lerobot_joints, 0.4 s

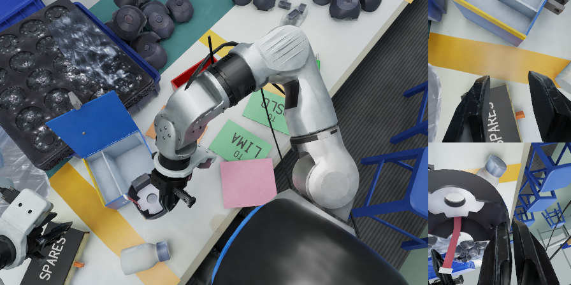R joints -112 -56 81 -17 -76 -53 -26, 193 25 191, -18 58 -79, -96 6 26, 3. L joints -105 64 -103 36 -51 7 -80, 349 166 159, 4 -47 -88, -100 -8 0, 30. Camera 102 10 690, 18 -25 -95, -82 -57 0
{"right_j1.pos": -112.1, "right_j2.pos": -55.9, "right_j3.pos": 80.9, "right_j4.pos": -16.7, "right_j5.pos": -76.3, "right_j6.pos": -52.9, "right_j7.pos": -26.4, "right_grip.pos": 4, "left_j1.pos": -104.7, "left_j2.pos": 63.7, "left_j3.pos": -103.1, "left_j4.pos": 36.1, "left_j5.pos": -50.8, "left_j6.pos": 7.0, "left_j7.pos": -79.7, "left_grip.pos": 37}

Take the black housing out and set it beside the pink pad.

{"right_j1.pos": -106.4, "right_j2.pos": -56.3, "right_j3.pos": 81.2, "right_j4.pos": -22.9, "right_j5.pos": -76.0, "right_j6.pos": -52.9, "right_j7.pos": -18.2, "right_grip.pos": 0, "left_j1.pos": -104.7, "left_j2.pos": 63.7, "left_j3.pos": -103.1, "left_j4.pos": 36.1, "left_j5.pos": -50.8, "left_j6.pos": 7.0, "left_j7.pos": -79.7, "left_grip.pos": 37}
